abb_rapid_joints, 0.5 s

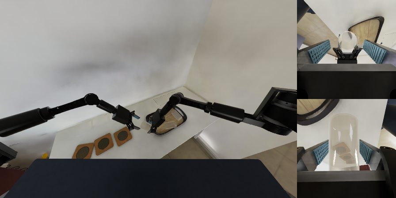R joints -16 71 -72 96 61 133, 453 -1 194, -4 44 -90, -100 -8 0, 65. L joints 10 37 -100 67 -53 50, 444 71 286, 5 -65 -76, 100 9 0, 81. Torso joints 351. Base. Camera 109 -2 844, 74 0 -68, 0 -100 0
T_ROB_R: MoveAbsJ [-16.2,70.9,-71.9,95.9,61.4,133.0], vmax, fine, tool0;
T_ROB_R: g_MoveTo 64.6;
T_ROB_L: MoveAbsJ [10.4,36.9,-99.5,67.4,-53.2,50.0], vmax, fine, tool0;
T_ROB_L: g_MoveTo 80.9;
Set_torso [351.0];
Set_base [0.0,0.0,0.0];

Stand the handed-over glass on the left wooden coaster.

T_ROB_R: g_MoveTo 60.3;
T_ROB_L: MoveAbsJ [11.8,39.6,-97.6,68.8,-51.9,49.4], vmax, fine, tool0;
T_ROB_L: g_MoveTo 83.4;
